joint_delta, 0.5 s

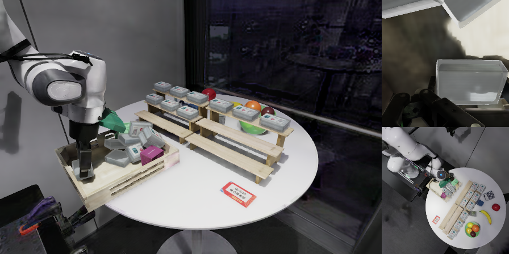R joints 20 0 -2 -157 16 143 -160, 309 121 22, -26 7 -96, -25 -97 0, 76. Camera 200 -490 453, 60 64 -49, 73 -69 -1

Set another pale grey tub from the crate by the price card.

R478372496562440316548461
